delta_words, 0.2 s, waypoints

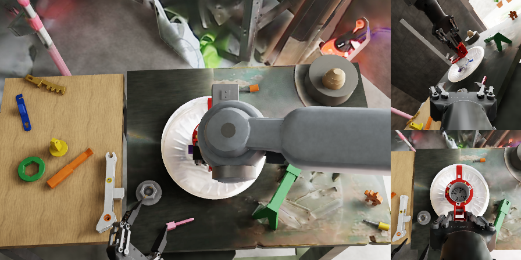R 40 847 346, -2 96 28, 100 2 0, 30. L -81 888 247, 37 25 89, 59 68 -44, 76. Camera 959, 0 90 44, 100 0 0

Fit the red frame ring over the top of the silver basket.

R right 1 down 5 away 1 tipaway 0 close 30 L up 1 tipaway 0 close 1
